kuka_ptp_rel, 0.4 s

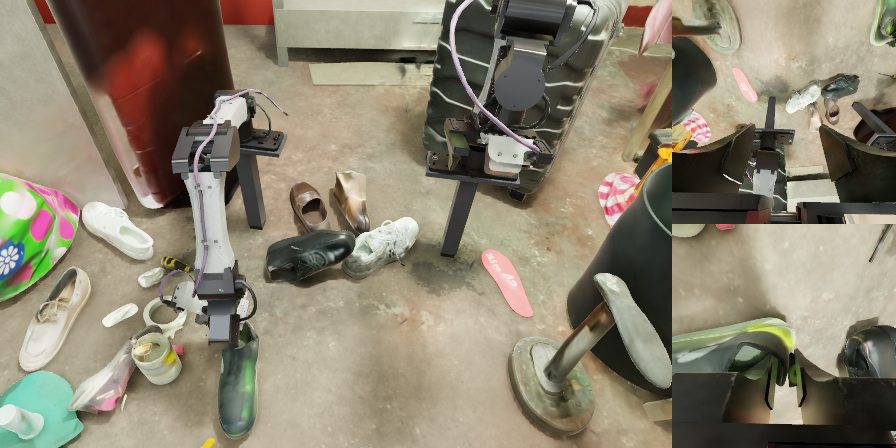R joints 13 163 101 -46 16 99, 369 -208 87, -21 -33 -92, -97 -7 25, 21. L joints -6 84 89 -80 0 -12, 259 246 527, 25 -3 -97, 9 -99 5, 87. Camera 866 121 1019, -66 -12 -74, -19 98 0

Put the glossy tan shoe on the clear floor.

R: PTP_REL {A1 -0.11, A2 -0.10, A3 -0.03, A4 0.20, A5 -0.17, A6 -0.09}
R: GRIP(43.8)
L: PTP_REL {A1 -6.38, A2 -1.38, A3 -8.22, A4 0.43, A5 -2.46, A6 -7.15}
